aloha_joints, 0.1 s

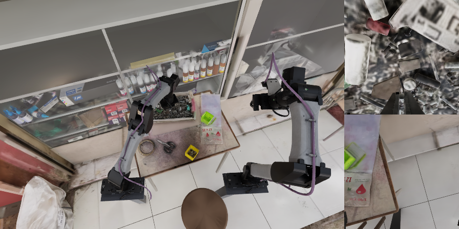R joints -13 74 91 -80 -6 -11, 271 -354 310, 45 1 -89, 0 -100 -1, 90. L joints -29 149 136 -76 1 -49, 439 62 44, 1 -2 -100, 33 -94 3, 4. Camera -144 68 947, 51 -2 -86, -5 -100 0
[-0.512, 2.602, 2.382, -1.328, 0.014, -0.848, 0.04, -0.229, 1.300, 1.585, -1.397, -0.110, -0.200, 1.00]

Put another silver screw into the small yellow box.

[-0.578, 2.384, 2.223, -1.337, 0.007, -0.917, 0.00, -0.229, 1.300, 1.585, -1.397, -0.110, -0.200, 1.00]
